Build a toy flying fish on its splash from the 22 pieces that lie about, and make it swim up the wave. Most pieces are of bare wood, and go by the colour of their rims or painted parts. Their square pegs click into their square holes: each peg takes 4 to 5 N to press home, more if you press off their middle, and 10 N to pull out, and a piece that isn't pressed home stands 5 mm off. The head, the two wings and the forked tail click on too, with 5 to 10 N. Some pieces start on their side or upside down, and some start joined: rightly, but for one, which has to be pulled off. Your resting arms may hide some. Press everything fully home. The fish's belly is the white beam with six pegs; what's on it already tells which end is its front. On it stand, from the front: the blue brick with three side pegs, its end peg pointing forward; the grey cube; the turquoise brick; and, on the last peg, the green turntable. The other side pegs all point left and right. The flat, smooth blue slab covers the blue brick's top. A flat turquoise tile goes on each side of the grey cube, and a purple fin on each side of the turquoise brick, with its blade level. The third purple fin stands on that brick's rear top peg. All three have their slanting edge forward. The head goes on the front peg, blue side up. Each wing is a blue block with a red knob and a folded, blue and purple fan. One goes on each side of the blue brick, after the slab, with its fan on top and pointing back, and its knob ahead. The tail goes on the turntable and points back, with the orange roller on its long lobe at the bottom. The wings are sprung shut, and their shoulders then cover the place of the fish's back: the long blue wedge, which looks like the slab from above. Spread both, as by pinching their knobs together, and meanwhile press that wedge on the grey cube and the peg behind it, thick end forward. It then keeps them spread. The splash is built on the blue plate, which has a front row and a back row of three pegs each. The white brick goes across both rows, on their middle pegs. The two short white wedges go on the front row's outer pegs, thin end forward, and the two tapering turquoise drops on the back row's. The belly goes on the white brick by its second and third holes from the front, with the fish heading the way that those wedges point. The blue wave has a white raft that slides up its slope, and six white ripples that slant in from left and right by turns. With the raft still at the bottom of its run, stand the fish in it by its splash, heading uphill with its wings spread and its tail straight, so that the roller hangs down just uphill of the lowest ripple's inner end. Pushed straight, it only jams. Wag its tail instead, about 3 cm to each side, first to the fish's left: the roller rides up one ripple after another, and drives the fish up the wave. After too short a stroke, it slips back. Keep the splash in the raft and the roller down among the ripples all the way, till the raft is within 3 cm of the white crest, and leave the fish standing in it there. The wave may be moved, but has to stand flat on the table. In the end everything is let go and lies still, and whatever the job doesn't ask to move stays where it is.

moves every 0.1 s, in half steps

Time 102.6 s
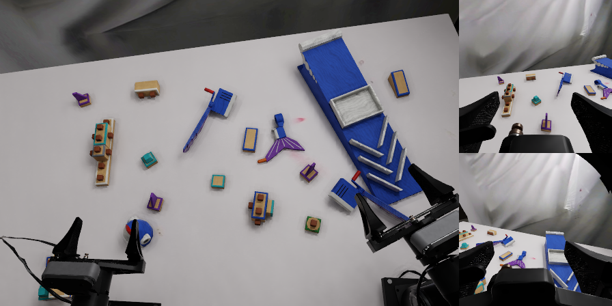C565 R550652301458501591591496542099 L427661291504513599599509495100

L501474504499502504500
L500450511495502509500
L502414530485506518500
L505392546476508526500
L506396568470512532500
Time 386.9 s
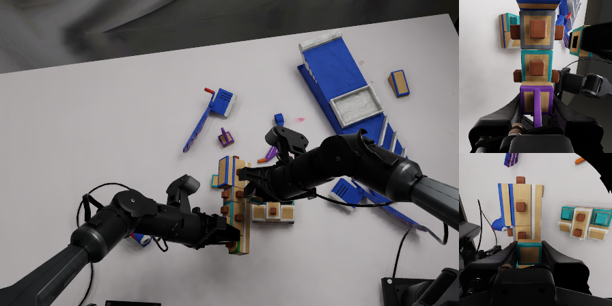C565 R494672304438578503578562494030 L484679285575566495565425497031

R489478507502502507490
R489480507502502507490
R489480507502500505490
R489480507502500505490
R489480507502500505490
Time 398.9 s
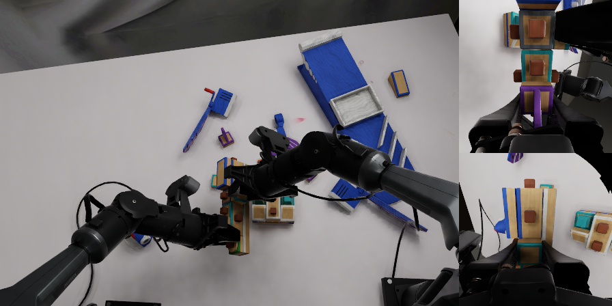C565 R486677307434575499575565494030 L484680285574567495567426501031

R502498494 L518474498510510489490
R502498494 L518474498510510491490
R504498495 L517474500510510491490
R504498495 L517474500510510489490
R504498495 L517474500510510489490
R502498494 L517474500510510491490
R502498494 L517474500510510489490
R502498494 L517472500510510489490
R502498494 L517474500510510489490
R504498495 L517474500510510491490
R506494496502502501490 L511482498509510493490
R507490498504502499490 L505490498508508494490
R508486501506504500490 L501496498508508494490
R510484501507504498490 L496502499508506496490
R510486501506504500516 L498500499505506498490
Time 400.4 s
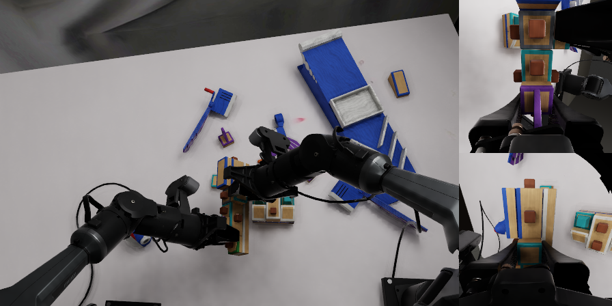C565 R486677307435576501576565494031 L483680285575566495566425498031

R508486501504502499516
R508488501504502501513
R509488503
R509490503506500500500
R510490501506500500500
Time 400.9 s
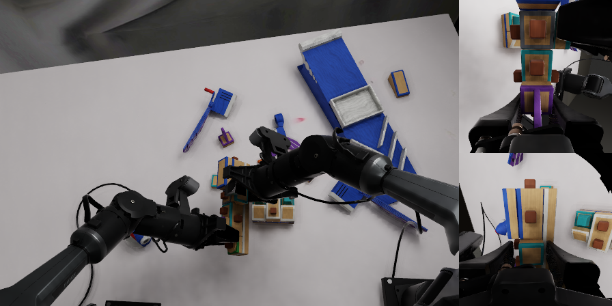C565 R486677307435576502575565492045 L483680285575566495566425497031

R510490501
R519482500
R527474501
R534466501
R537464498
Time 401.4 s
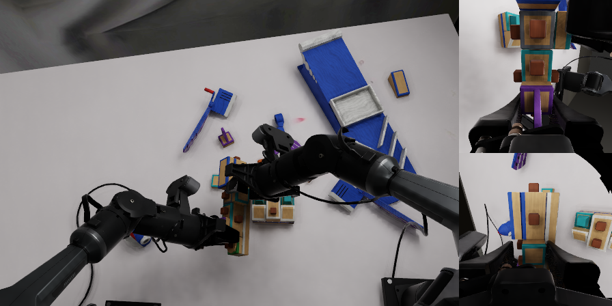C565 R487674307434575504575566492045 L483679285575566494565425494031

R533472497 L476500513500490506490
R524480498 L452496523500482511490
R519486500 L429492532503478516490
R516488502 L418492535504476518490
R516488502 L413492535504476518490
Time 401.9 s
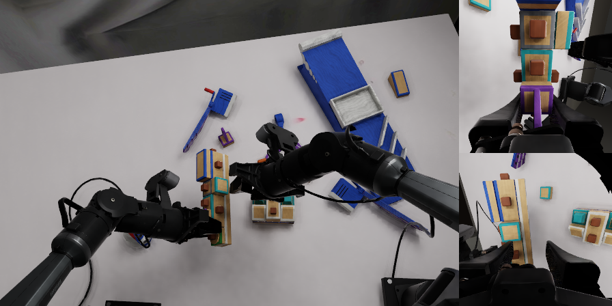C565 R489672306434575503575566492045 L473678290571571504571429501031

R516488502 L436494524503482516490
R514492503507492498508 L436494524503482516490
R511494506510488497508 L429492528503480516490
R510498508510484495500 L416490534502476518490
R509498510510488495500 L436494526503482516490
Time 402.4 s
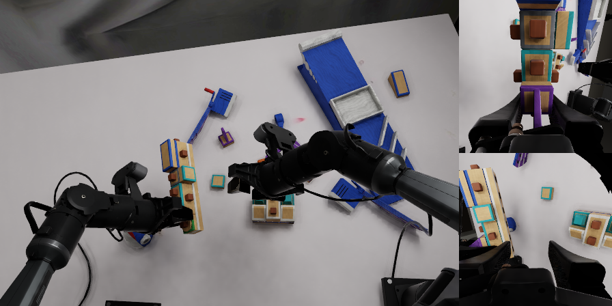C565 R488673306435576502576565497053 L459676296562577514577436509031

R507502511513484494500 L436494526503482516490
R504506514515478493500 L428492530503480516490
R501508515518474491500 L416490534504476518490
R505504510513478492500 L433492527503480516490
R505506510513478492500 L434494525503480516490
